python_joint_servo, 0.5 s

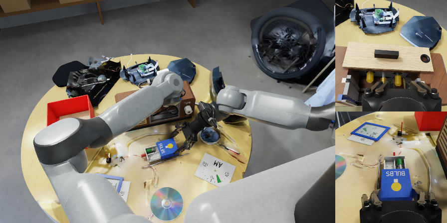R joints -19 50 -36 83 23 -18 -50, 458 14 26, 1 71 -71, 100 -1 0, 68. L joints -11 -70 61 -78 -123 19 -54, 633 -33 112, 55 -19 -82, -9 -98 17, 22. Camera -6 195 891, 58 -20 -79, -33 -94 0
right.servo_j([-0.334, 0.864, -0.632, 1.452, 0.402, -0.306, -0.871])
right.gripper.move(0.068)
left.servo_j([-0.185, -1.217, 1.066, -1.364, -2.139, 0.340, -0.941])
left.gripper.move(0.022)

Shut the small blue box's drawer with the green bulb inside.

right.gripper.move(0.061)
left.servo_j([-0.148, -1.160, 1.045, -1.490, -2.156, 0.267, -1.010])
left.gripper.move(0.020)
